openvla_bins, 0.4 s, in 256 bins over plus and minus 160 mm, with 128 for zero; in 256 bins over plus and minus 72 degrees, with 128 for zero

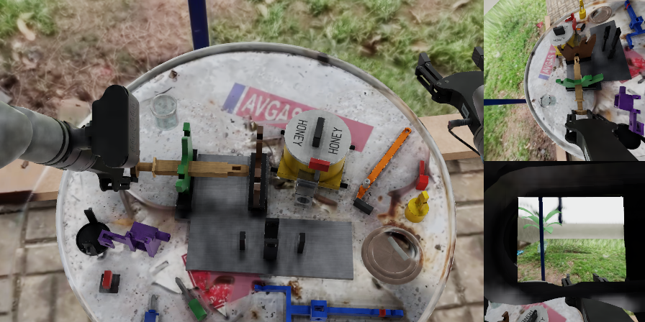R 273 -130 765, -12 -70 70, 99 -12 5, 66. L -172 7 909, 28 14 95, -4 99 -13, 36. Camera 846, 0 -51 -86

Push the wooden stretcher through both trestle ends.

128 128 128 128 128 128 255 132 128 128 128 128 128 0
